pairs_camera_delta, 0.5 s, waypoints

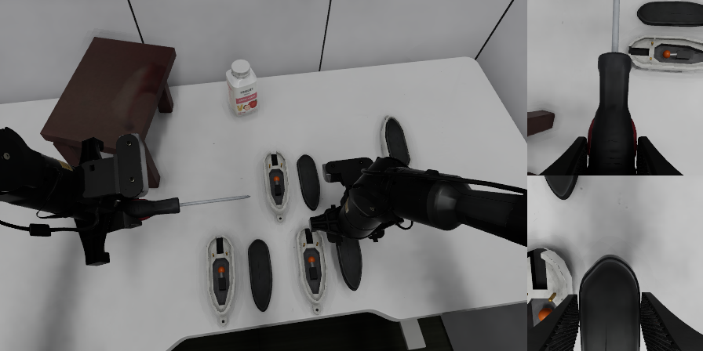R 144 96 674, 0 38 93, 100 -8 4, 40. L -188 49 548, 31 27 91, 18 93 -33, 32. Camera 693, 0 -52 -86

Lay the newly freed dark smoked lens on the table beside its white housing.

R: position x=+9 y=+20 z=+28 rotation rx=-1.4 ry=-0.2 rz=-0.4 grip=-5 | L: rotation rx=-0.1 ry=+0.0 rz=+0.0 grip=-14
